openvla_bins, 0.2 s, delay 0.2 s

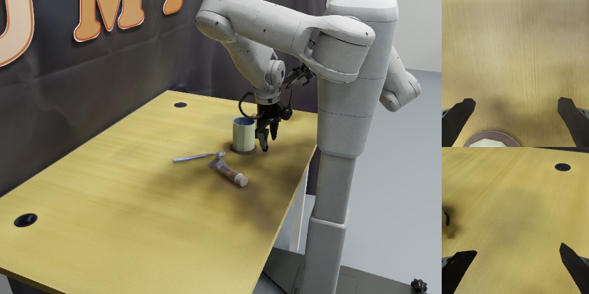R 261 -252 1578, -81 52 25, 0 -43 90, 82. L 166 -15 1338, 10 83 54, -46 52 -72, 81. Camera 696, 0 -88 -48

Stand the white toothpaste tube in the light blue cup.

128 128 128 128 128 128 255 99 141 98 107 140 158 255
